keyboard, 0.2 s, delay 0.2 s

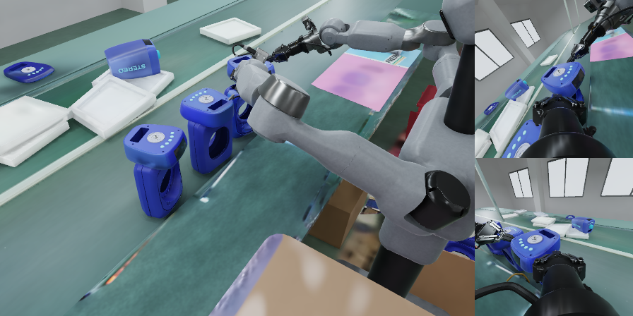R 96 622 1343, -89 46 3, 5 3 100, 0. L 15 619 1193, -10 49 87, 88 45 -16, 0. Camera 888, 0 64 77, 100 -1 0

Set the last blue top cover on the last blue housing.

R> a3 f7 w2 L> a3 f8 w2
